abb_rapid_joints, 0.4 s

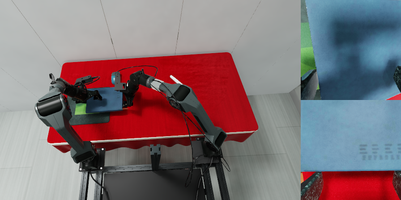R joints 48 136 -110 21 51 -54, 322 129 64, 1 45 -89, 100 -3 0, 90. L joints 19 106 -61 -30 58 41, 326 314 80, 11 -35 -93, -7 -94 35, 97. Camera -185 8 992, 46 -3 -89, -10 -100 -2
T_ROB_R: MoveAbsJ [48.0,135.8,-110.2,21.4,51.3,-53.6], vmax, fine, tool0;
T_ROB_R: g_MoveTo 90.0;
T_ROB_L: MoveAbsJ [19.1,106.3,-60.7,-30.0,58.1,41.1], vmax, fine, tool0;
T_ROB_L: g_MoveTo 97.2;

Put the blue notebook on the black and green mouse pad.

T_ROB_R: MoveAbsJ [52.2,140.4,-119.8,26.9,45.9,-51.9], vmax, fine, tool0;
T_ROB_R: g_MoveTo 90.6;
T_ROB_L: MoveAbsJ [25.2,109.7,-64.5,-28.6,67.0,48.1], vmax, fine, tool0;
T_ROB_L: g_MoveTo 95.6;
